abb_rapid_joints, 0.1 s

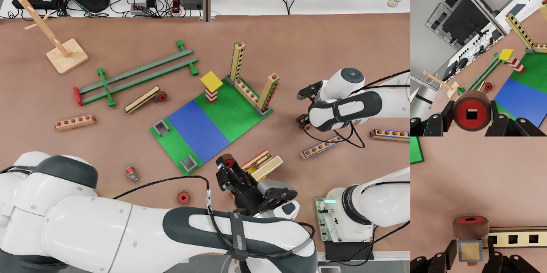R joints 24 0 -8 -163 5 162 -15, 346 -424 40, 0 0 -100, 47 -88 0, 47. L joints -105 32 -1 -79 53 64 -79, 85 -40 368, 85 38 -37, 2 -73 -68, 51. Camera -87 15 1036, 35 1 -94, -1 -100 -1
T_ROB_R: MoveAbsJ [23.6,-0.5,-7.7,-162.6,5.4,162.2,-15.3], vmax, fine, tool0;
T_ROB_R: g_MoveTo 47.2;
T_ROB_L: MoveAbsJ [-104.6,32.1,-1.3,-78.8,53.1,64.3,-79.0], vmax, fine, tool0;
T_ROB_L: g_MoveTo 51.4;

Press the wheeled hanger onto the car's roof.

T_ROB_R: MoveAbsJ [23.6,0.4,-7.4,-162.0,5.6,162.2,-15.1], vmax, fine, tool0;
T_ROB_R: g_MoveTo 47.8;
T_ROB_L: g_MoveTo 11.8;
